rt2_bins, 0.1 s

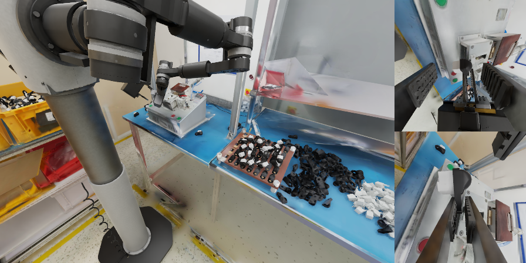R 433 -8 222, 49 64 -59, 69 13 71, 10. L 392 44 248, 60 -26 -76, 76 -11 64, 59. Camera -212 -737 629, 67 47 -57, 58 -82 0

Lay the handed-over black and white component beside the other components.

0 129 127 128 128 128 128 255 128 128 128 128 128 128 65
